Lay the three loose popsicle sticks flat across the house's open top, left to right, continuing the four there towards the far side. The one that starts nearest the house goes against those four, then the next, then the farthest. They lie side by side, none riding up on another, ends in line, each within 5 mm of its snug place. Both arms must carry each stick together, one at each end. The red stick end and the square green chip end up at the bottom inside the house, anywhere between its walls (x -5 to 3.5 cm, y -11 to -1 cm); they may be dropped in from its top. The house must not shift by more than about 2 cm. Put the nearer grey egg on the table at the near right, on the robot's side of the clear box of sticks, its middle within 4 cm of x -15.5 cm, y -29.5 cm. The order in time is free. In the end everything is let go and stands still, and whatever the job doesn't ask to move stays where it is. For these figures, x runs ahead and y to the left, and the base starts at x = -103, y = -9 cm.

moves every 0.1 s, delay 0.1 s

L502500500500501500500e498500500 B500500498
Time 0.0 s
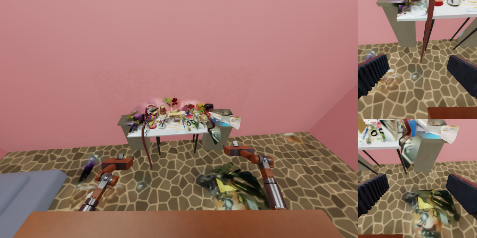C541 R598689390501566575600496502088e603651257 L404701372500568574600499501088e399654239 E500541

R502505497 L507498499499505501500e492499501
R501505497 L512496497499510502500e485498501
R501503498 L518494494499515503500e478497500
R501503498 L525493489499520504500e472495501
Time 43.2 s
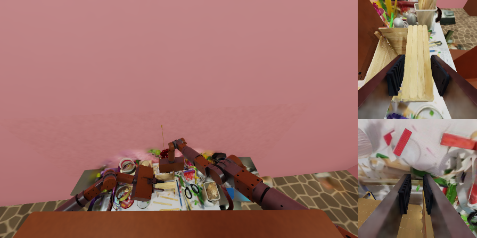C542 R491723344498599489599503513016e540617300 L480695317576565507509500400035e373653253 E500541

R499501497
R502504498
R501503498
hold
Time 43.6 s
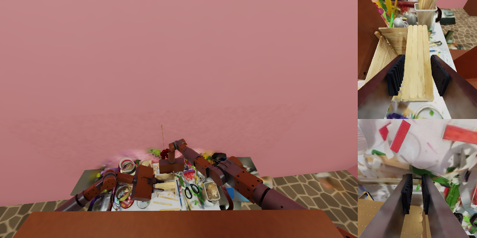C542 R491724343498599488599504513013e540618299 L480695317576565507509500400035e373653253 E500541

hold
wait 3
R502500500
hold
hold
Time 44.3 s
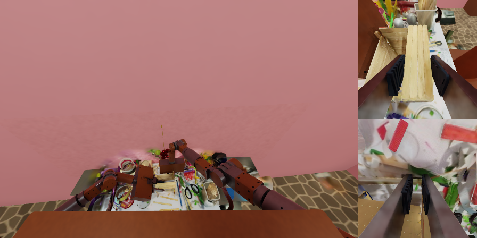C542 R491724343498599488599504513013e541619298 L480695317576565507509500400035e373653253 E500541

R500501500500500500495
R500501500500500500495
R499500501500500500495
R500501500500500500495
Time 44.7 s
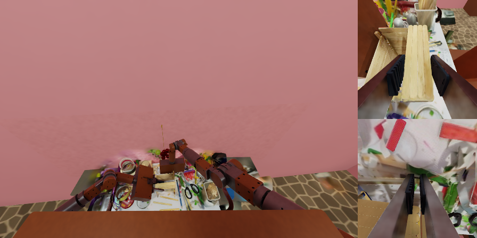C542 R492724343498599488599503513005e541620298 L480695317576565507509500400035e373653253 E500541

hold
hold
hold
hold
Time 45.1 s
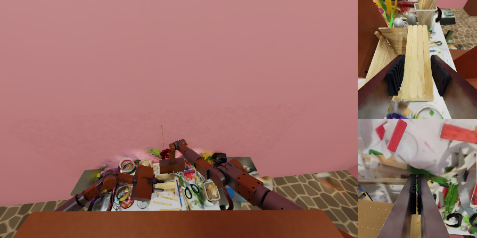C542 R491724343498599488599504513001e541620298 L480695317576565507509500400035e373653253 E500541

R500498502
R499495503
R500495504502500500500
R501496505503499501500
hold
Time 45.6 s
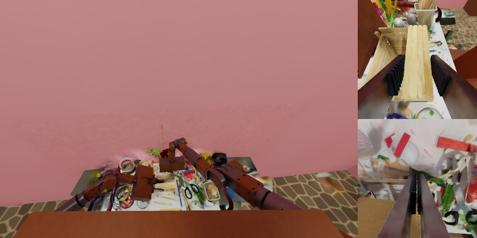C542 R491722345497599490599504513001e542621297 L480695317576565507509500400035e373653253 E500541

R501502500
hold
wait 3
R500498503502501501500
R500496507503501502500
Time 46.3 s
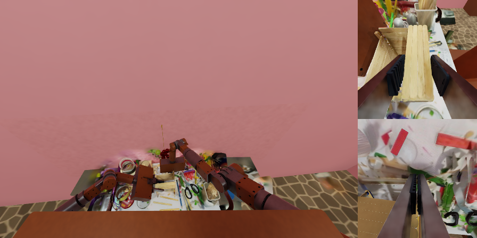C542 R491722345497600491599505513001e543624295 L480695317576565507509500400035e373653253 E500541

R501495508503501503500
R502495507504500502500
R502496507504500501500
R502496506503500500500
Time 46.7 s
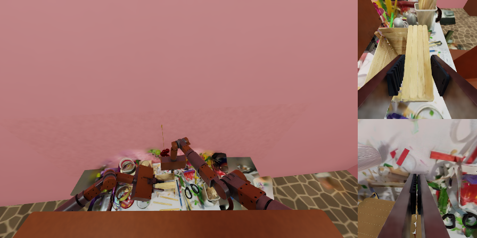C542 R492719348493600497599507513001e545629292 L480695317576565507509500400035e373653253 E500541

R503495506503499499500
R502494506503499499500
R503494504500501503500 L500501502
R504493501496502507500 L499501504
